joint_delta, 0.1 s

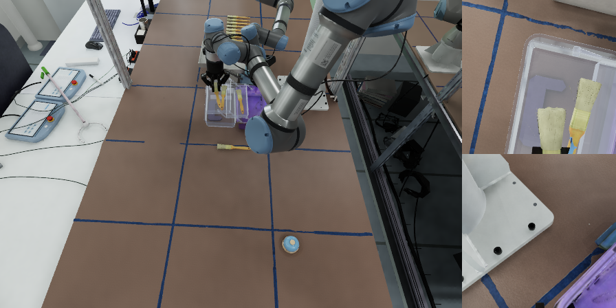R joints 18 -49 89 -72 123 -58, 215 41 58, -33 28 -90, 64 77 0, 22. L joints -39 -127 -103 -80 -115 17, 465 175 164, 0 0 -100, -98 -21 0, 20. Camera 380 1118 1009, 0 -56 -83, -100 -3 2

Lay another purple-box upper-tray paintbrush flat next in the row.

R500500500500500500478 L475613415483483272480
